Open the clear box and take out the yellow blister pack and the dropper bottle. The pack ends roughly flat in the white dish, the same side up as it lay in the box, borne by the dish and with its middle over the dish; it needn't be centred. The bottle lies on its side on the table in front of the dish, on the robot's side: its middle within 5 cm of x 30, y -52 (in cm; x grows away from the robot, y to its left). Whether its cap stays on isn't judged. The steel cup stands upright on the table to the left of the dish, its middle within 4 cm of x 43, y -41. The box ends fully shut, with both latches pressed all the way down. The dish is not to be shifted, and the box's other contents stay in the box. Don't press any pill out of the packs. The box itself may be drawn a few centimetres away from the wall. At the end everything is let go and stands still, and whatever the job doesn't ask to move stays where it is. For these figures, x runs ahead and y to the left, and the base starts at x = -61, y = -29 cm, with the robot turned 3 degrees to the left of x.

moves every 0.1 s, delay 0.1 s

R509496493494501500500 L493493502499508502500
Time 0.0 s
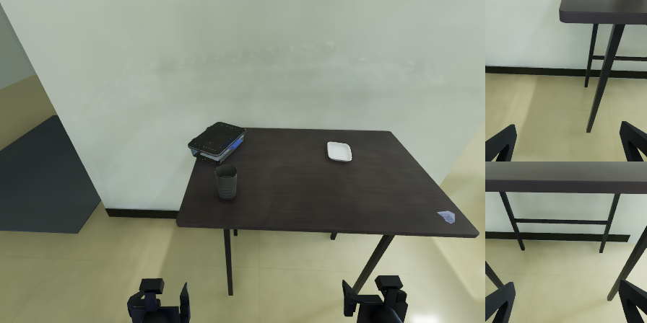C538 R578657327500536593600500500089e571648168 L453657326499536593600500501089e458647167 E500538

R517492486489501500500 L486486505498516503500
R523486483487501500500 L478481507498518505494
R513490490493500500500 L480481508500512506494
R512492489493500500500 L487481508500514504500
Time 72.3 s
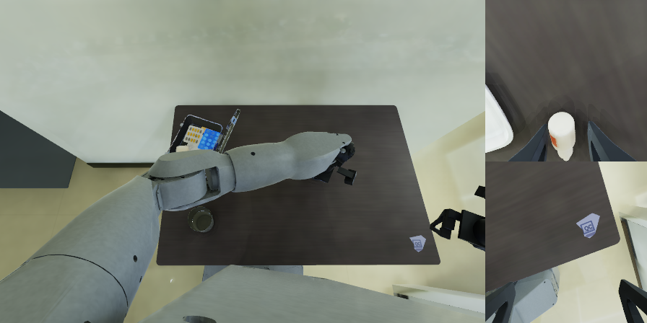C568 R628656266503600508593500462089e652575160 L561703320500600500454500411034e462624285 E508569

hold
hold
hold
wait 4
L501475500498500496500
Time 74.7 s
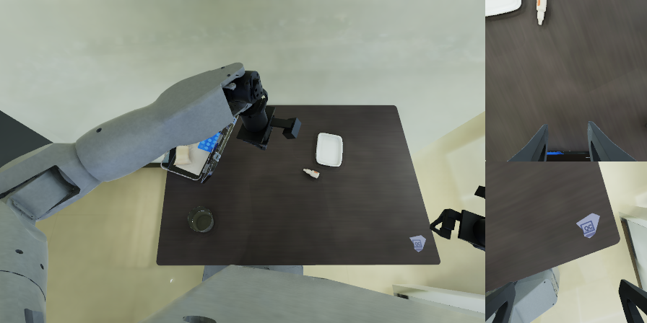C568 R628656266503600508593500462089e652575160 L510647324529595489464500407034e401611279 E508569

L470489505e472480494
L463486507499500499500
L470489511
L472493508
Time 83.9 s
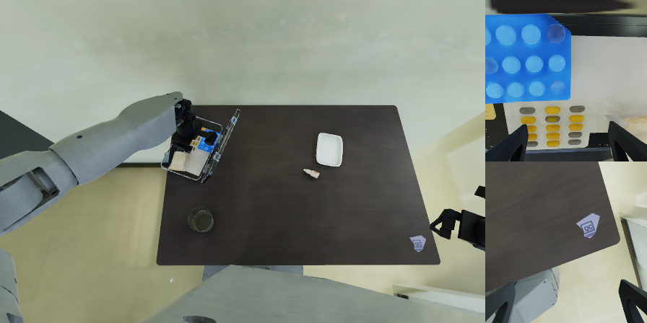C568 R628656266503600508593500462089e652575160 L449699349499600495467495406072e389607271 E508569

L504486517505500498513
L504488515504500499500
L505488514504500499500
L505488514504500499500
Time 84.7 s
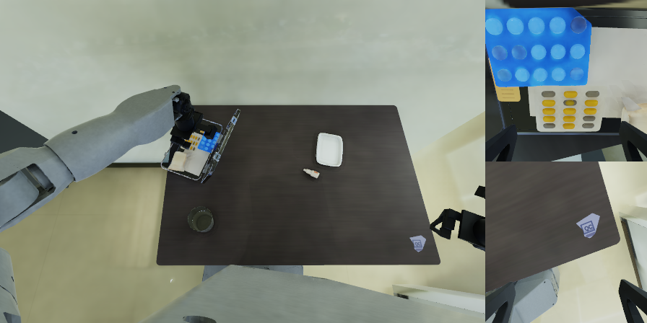C568 R628656266503600508593500462089e652575160 L449696353500600499467499406088e388606272 E508569

L502505501
L502504501
L501506502500499500500
L501508502
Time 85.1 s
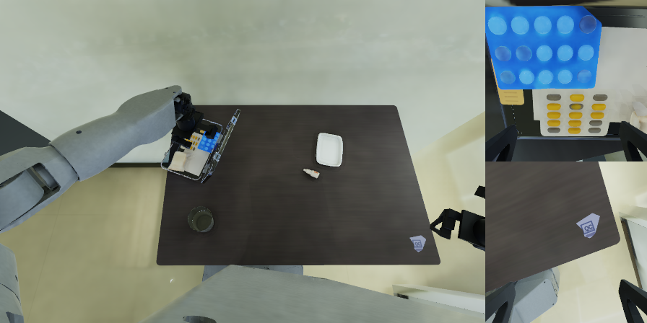C568 R628656266503600508593500462089e652575160 L449698355500600499468499405088e390607272 E508569

L501508501
L502505500
L501502499
hold
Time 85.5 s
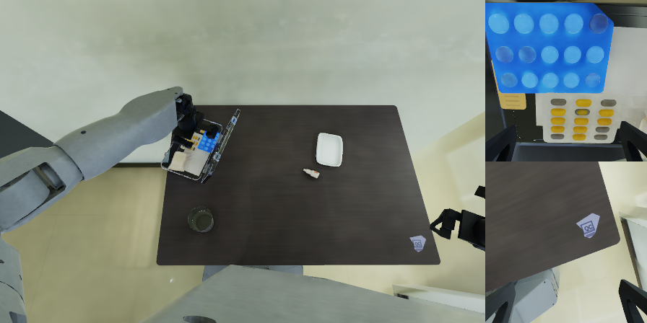C568 R628656266503600508593500462089e652575160 L450700356500600499469500405088e391608273 E508569

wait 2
L500501497
L500500495
L499500493
L499499493
L498499494
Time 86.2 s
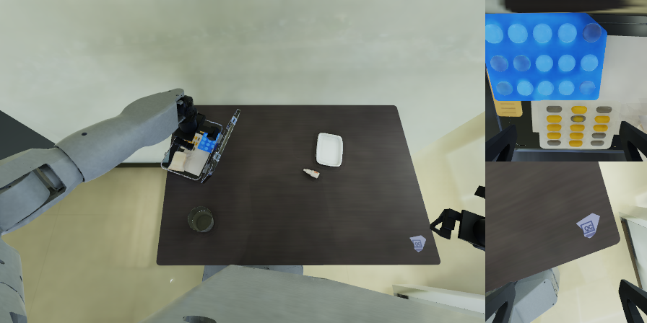C568 R628656266503600508593500462089e652575160 L451701354501600499468499405088e391608272 E508569

L497499494
L498501496
L499504498
L499506499
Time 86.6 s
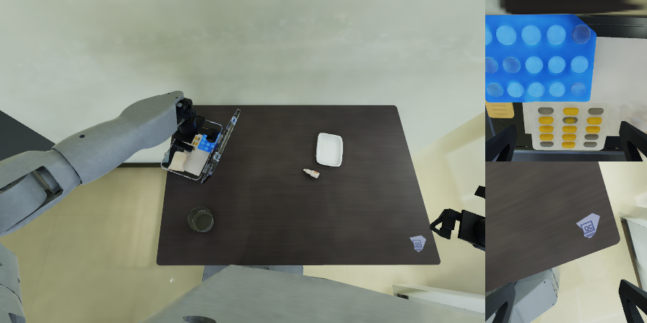C568 R628656266503600508593500462089e652575160 L450701353501600499468500405088e390608271 E508569

L499507499
L500507499
L501507498
L501504499
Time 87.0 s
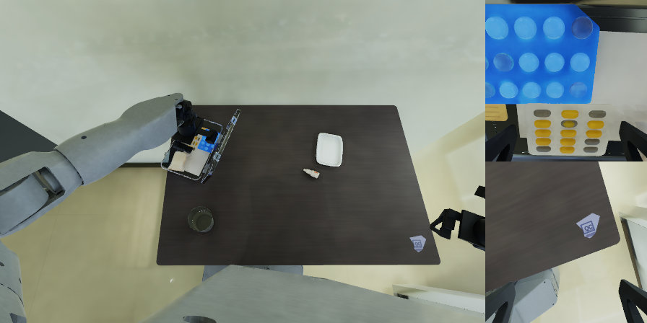C568 R628656266503600508593500462089e652575160 L449704353500600499468500405088e390609271 E508569

hold
L500501499500500500495
L500500499500500500495
L500500499500500500494
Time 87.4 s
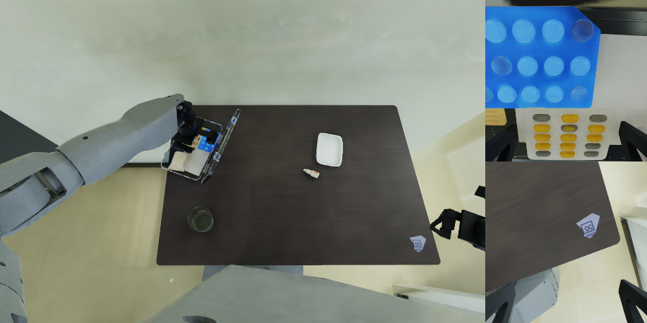C568 R628656266503600508593500462089e652575160 L450704353500600499468500405086e391609271 E508569

L500500499500500500494
L500500499500500500494
L500500498500500500494
L499500498499500500494
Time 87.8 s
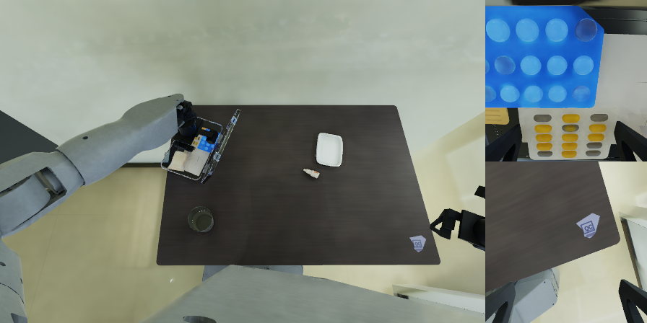C568 R628656266503600508593500462089e652575160 L450704353501600500468500405079e391609271 E508569

L499500498499500500494
L500500498500500500494
L500500498500500501494
L500500498499500500495
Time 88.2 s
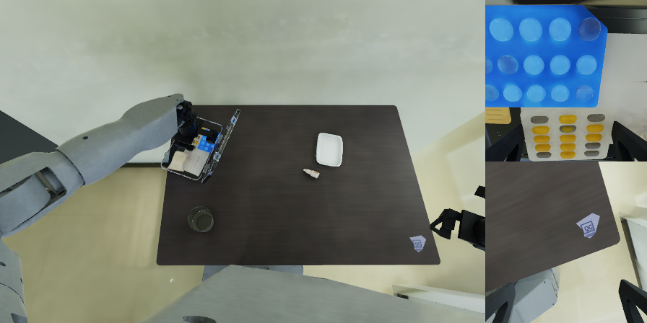C568 R628656266503600508593500462089e652575160 L450704353501600501468501405074e391609271 E508569

L500500498499500500495
L500500498500500500507
hold
hold
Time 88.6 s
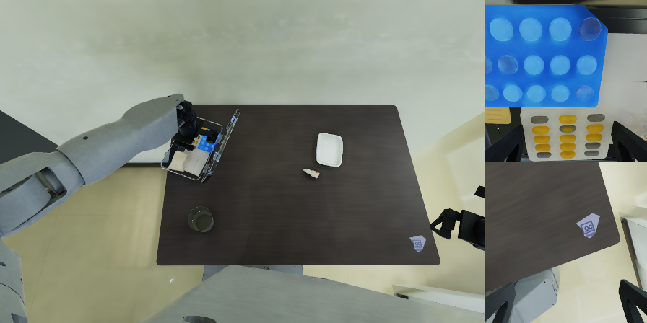C568 R628656266503600508593500462089e652575160 L450704353501600501468501405074e391609271 E508569

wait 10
L500494499
L499489499
L500472501
L503457507500501500500
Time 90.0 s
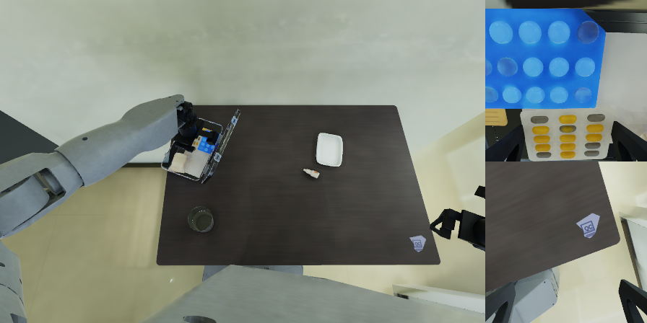C568 R628656266503600508593500462089e652575160 L450704351500600499468499405074e390608271 E508569

L504443516
L504436525505500499500
L503453522505499499500
L500475515503500500500
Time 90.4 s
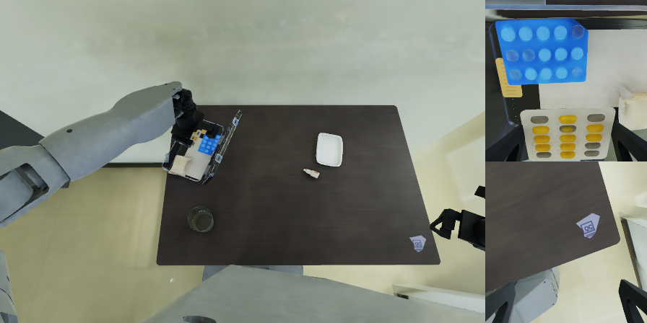C568 R628656266503600508593500462089e652575160 L452688352500600498466498406074e386604272 E508569

L499490509
L500493506
L502490509
L501490510
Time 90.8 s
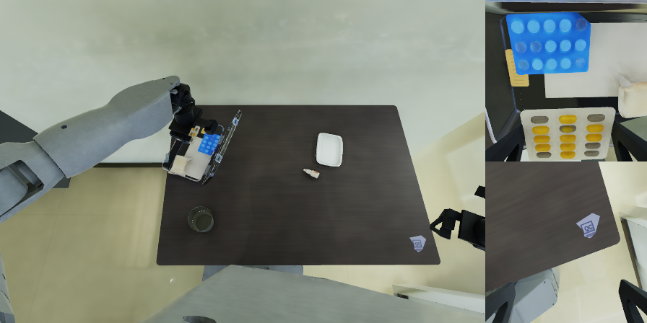C568 R628656266503600508593500462089e652575160 L451686352499600498467497406074e385602273 E508569

L501492508
L501493506
L501495504
L500497501
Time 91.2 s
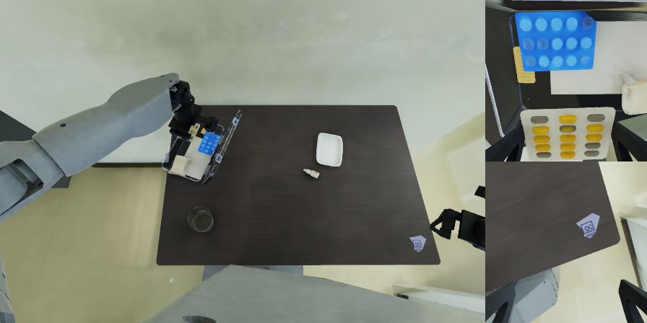C568 R628656266503600508593500462089e652575160 L451685354500600499467499406074e385602273 E508569

hold
hold
L501476495
L502453490
L507439488500499495500
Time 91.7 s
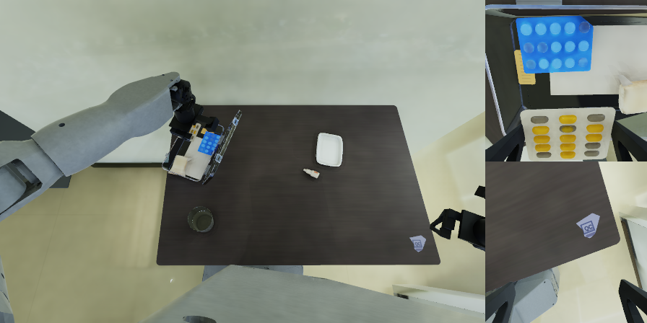C568 R628656266503600508593500462089e652575160 L453681352500600498466498406074e384601273 E508569

L508439491499499491500
L514445485496499488500
L520449480494500486500
L527452479494500484500
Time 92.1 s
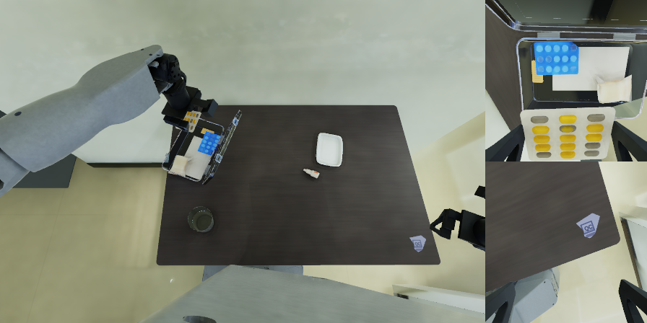C568 R628656266503600508593500462089e652575160 L458657348514599495467500406074e378594271 E508569

L532456478494500483500
L533473478495501489500
L532486480497501496500
L534491482
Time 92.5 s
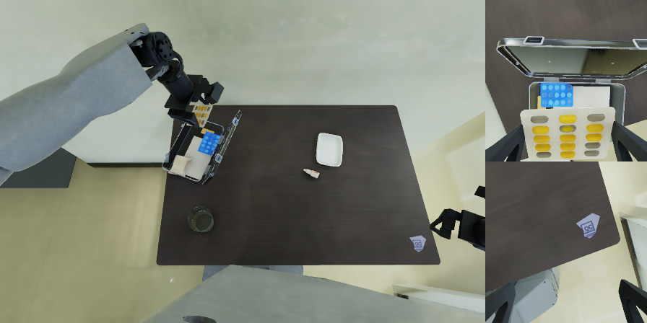C568 R628656266503600508593500462089e652575160 L470641342532594489468501405074e376592270 E508569

L526492487
L526494491
L530498490
L536498487
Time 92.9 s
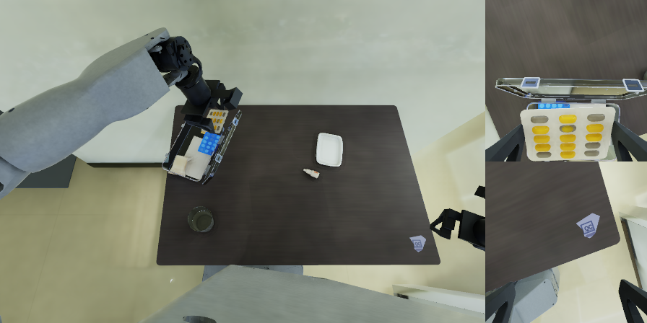C568 R628656266503600508593500462089e652575160 L480640337532594489467500406074e380596273 E508569

L530497487
L529498490
L530501492e516504513
L537501492e521505516
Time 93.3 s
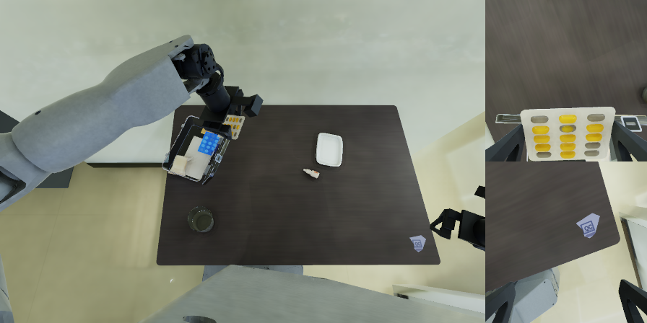C568 R628656266503600508593500462089e652575160 L491641333532594488467499406074e386599277 E508569

L529498494
L529500497500499499500
L530505500
L537508499501498501500
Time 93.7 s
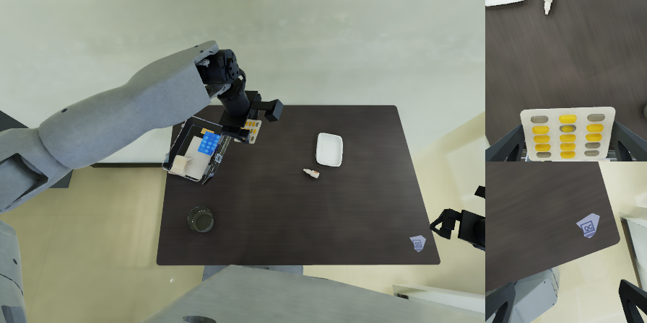C568 R628656266503600508593500462089e652575160 L503642331532594488467499405074e393602281 E508569

L530504496
L529505499
L529509504500498501500
L534513507500497502500
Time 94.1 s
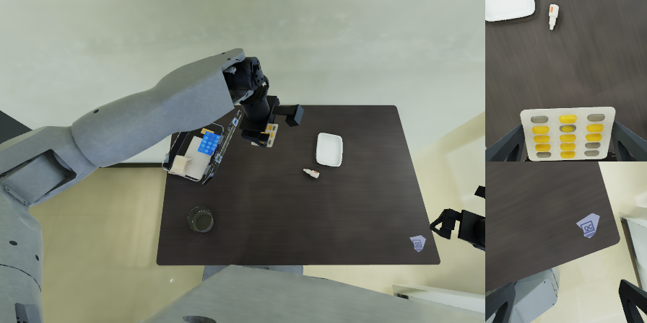C568 R628656266503600508593500462089e652575160 L514645330531594489468499405074e403606285 E508569

L529507500
L528506502500499500500
L528511507
L532515511501497501500
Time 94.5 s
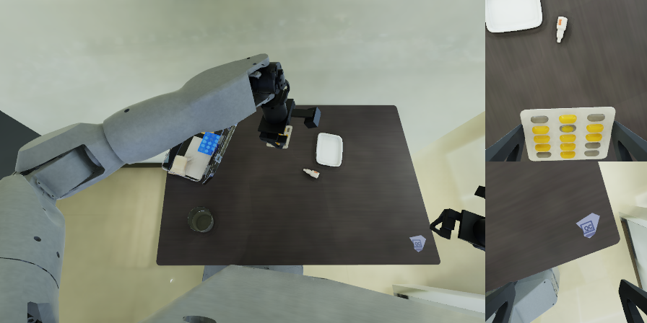C568 R628656266503600508593500462089e652575160 L525650332530595489470499405074e413610289 E508569

L526510502
L528508500500499501500e529511501
L530511505e533512500
L533516509500497501500
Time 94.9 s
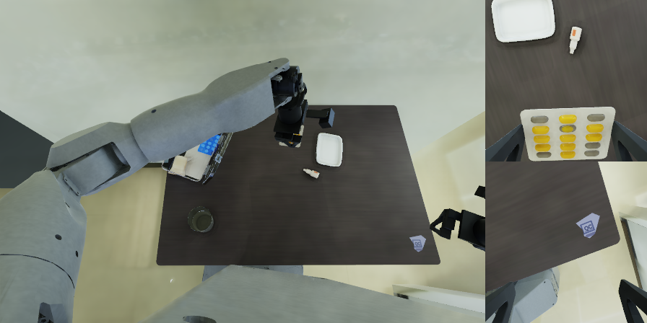C568 R628656266503600508593500462089e652575160 L535654335529595492472500404074e423613291 E508569

L527512498
L526512499499499501500
L529514503500498501500
L532517509501497502500e539510497
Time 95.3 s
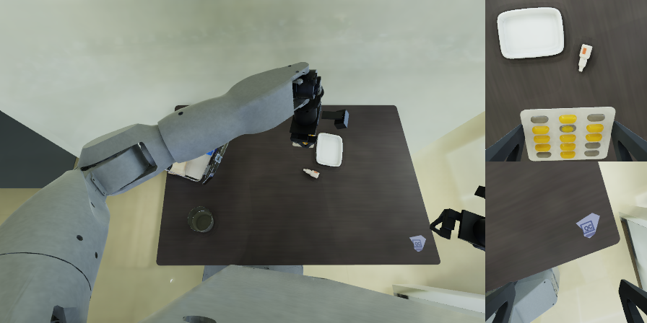C568 R628656266503600508593500462089e652575160 L546660337528596492474499403074e435616292 E508569

L525509502e530509495
L530508498499499500500
L531513499
L532519506499497502500
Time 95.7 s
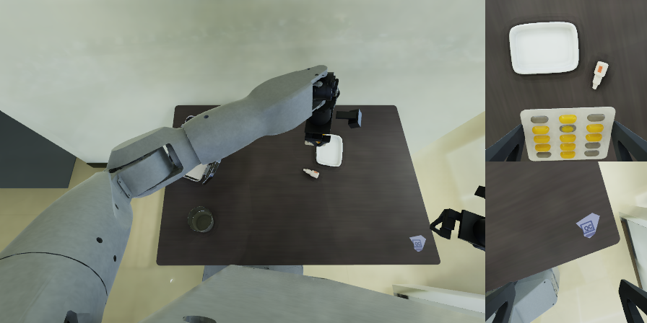C568 R628656266503600508593500462089e652575160 L556664340527596494477500403074e447619291 E508569

L524511502
L528509501e533505492
L530511504500499500500e538504490
L532519507500497501500
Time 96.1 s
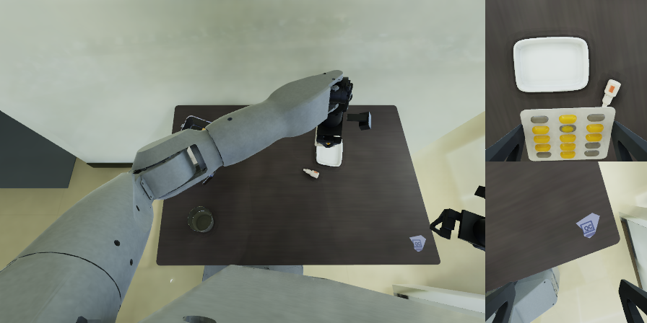C568 R628656266503600508593500462089e652575160 L566670343525597495479500402074e459620290 E508569

L526515495
L523517496500500503500
L522522501501499505500
L518526505501498506500
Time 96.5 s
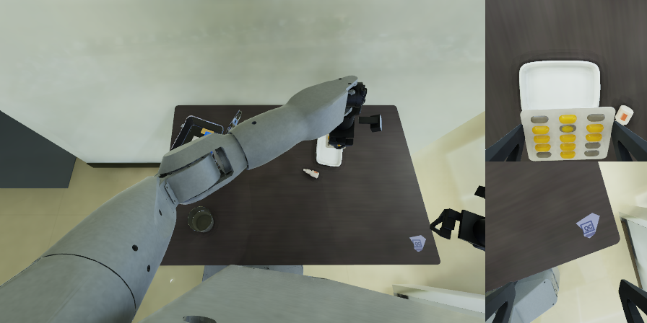C568 R628656266503600508593500462089e652575160 L576677343523597495481499402074e472620288 E508569

L514527501501499508500e536494492
L511528499502500509500e536493492
L509523497501501508500
L505520497500501507500
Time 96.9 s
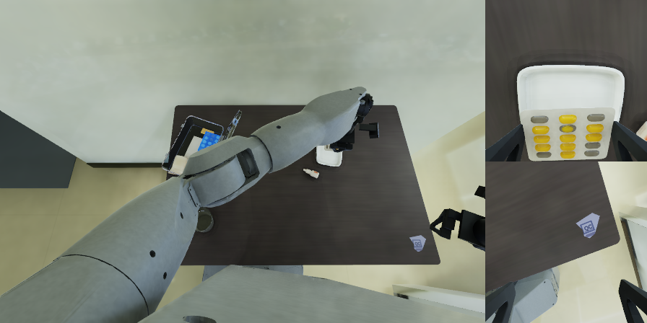C568 R628656266503600508593500462089e652575160 L579689345511599498483500402074e484618286 E508569

L502516501501500506500
L501514502502500505500
L500513500501500505500
L500511499501500504500
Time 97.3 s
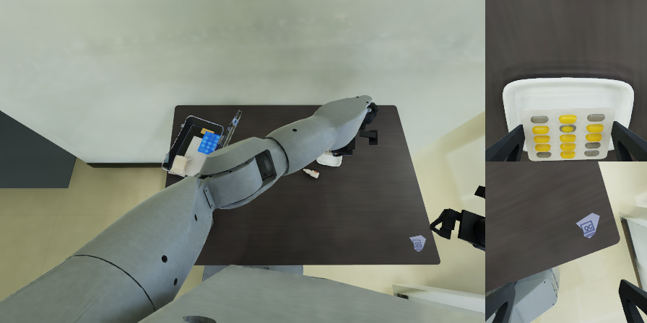C568 R628656266503600508593500462089e652575160 L580696345504600499482499402074e492616284 E508569

L501507500
L503502500
L502503499
L500505500
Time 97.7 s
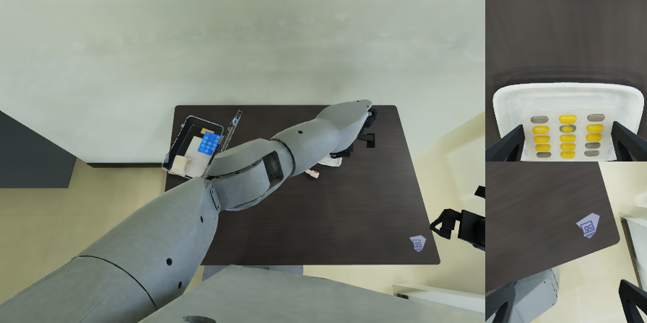C568 R628656266503600508593500462089e652575160 L580700345501600500482500402074e495615283 E508569

L499507500
L500507499
L501504498499500501514
L501501498499500501511
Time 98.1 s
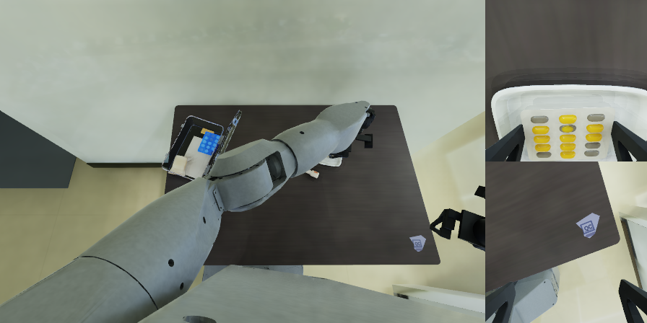C568 R628656266503600508593500462089e652575160 L579702346500600500482500402076e497615283 E508569

L502499498500500500507
L502498500
L501498499
hold
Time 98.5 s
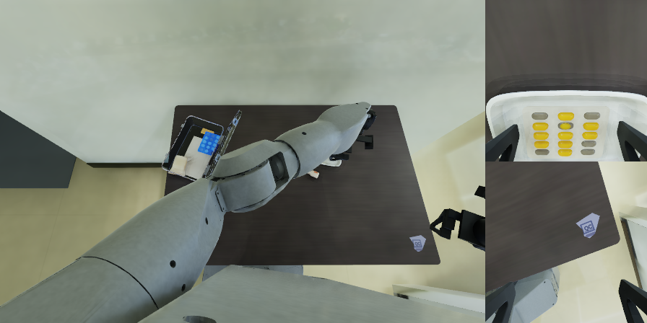C568 R628656266503600508593500462089e652575160 L580703345500600500482500402084e497614282 E508569

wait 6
L500479500499500496500
L500460500498500492500
L489455499499504493500
L477462502501507496500
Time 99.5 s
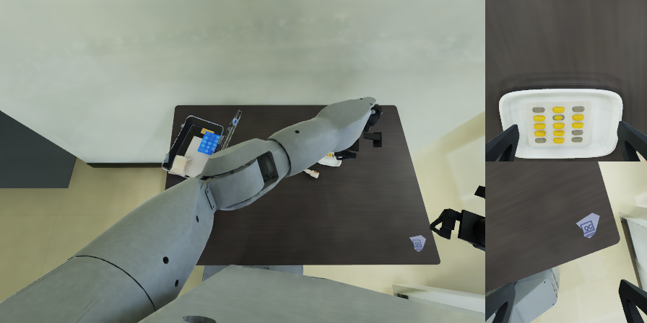C568 R628656266503600508593500462089e652575160 L583692343508600498480499402084e490616284 E508569

L467474497502513500500
L465480495504517502500
L475488497503512502500
L476486498503511501500
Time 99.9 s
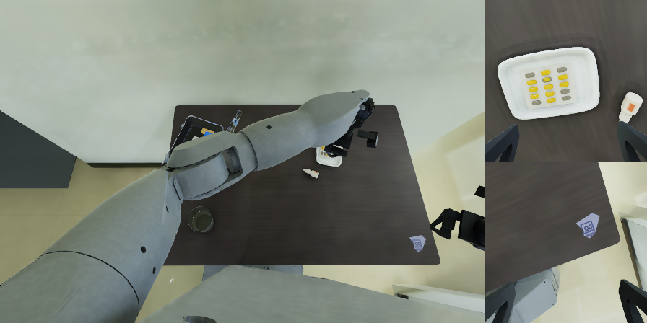C568 R628656266503600508593500462089e652575160 L572683340508600498464501407084e473618290 E508569

L472484495503515502500
L480485494502512501500
L475486499503511502500e473496506
L470485496503515502500
